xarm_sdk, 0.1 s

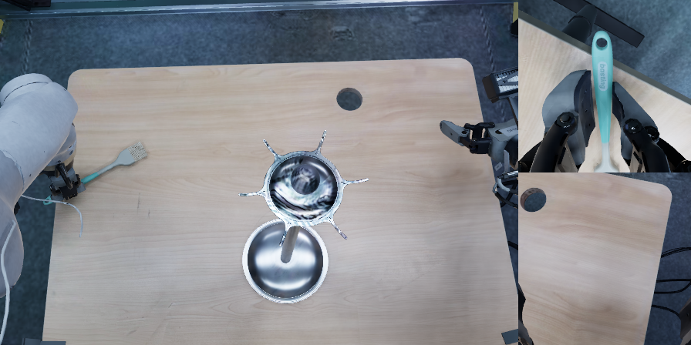R 560 -348 149, 79 21 -58, 25 -97 -1, 126. L 495 350 12, -10 17 -98, 86 51 0, 13. Camera 176 12 932, 35 -1 -94, -2 -100 0
right.set_servo_cartesian([560.0, -347.9, 149.3, -179.3, -54.6, 13.9])
right.set_gripper_position(850)
left.set_servo_cartesian([494.9, 349.9, 11.7, -179.9, -11.6, 120.8])
left.set_gripper_position(89)

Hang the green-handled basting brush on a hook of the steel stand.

left.set_servo_cartesian([493.4, 348.4, 37.5, -179.9, -11.6, 121.9])
left.set_gripper_position(0)
